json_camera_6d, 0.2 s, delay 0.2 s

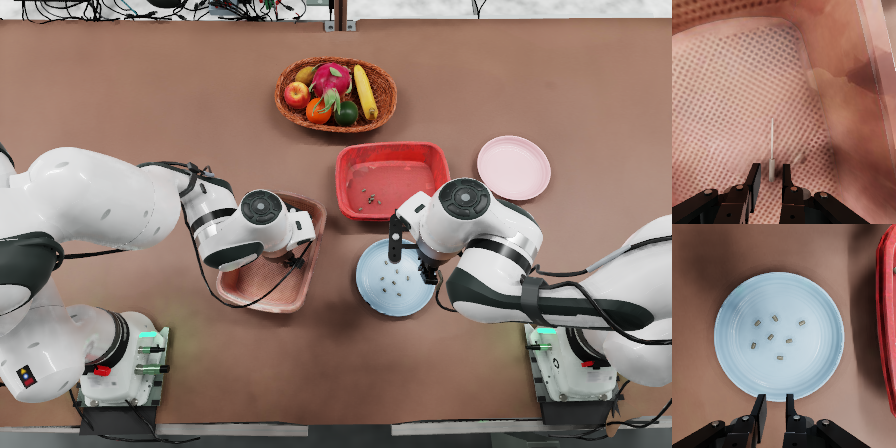R 194 86 924, 1 35 94, 7 -94 34, 21. L -135 94 1060, 0 35 94, 87 45 -17, 22. Camera 1049, 0 -35 -94
{"right": {"position": [0.194, 0.086, 0.924], "rotation": [-0.997, -0.063, 0.033, 0.070, -0.936, 0.344], "gripper": 0.021}, "left": {"position": [-0.135, 0.094, 1.060], "rotation": [0.485, -0.820, 0.305, 0.875, 0.454, -0.170], "gripper": 0.022}}

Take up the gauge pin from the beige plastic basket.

{"right": {"position": [0.194, 0.086, 0.924], "rotation": [-0.997, -0.063, 0.033, 0.071, -0.936, 0.344], "gripper": 0.021}, "left": {"position": [-0.134, 0.094, 1.066], "rotation": [0.483, -0.821, 0.304, 0.876, 0.452, -0.169], "gripper": 0.022}}
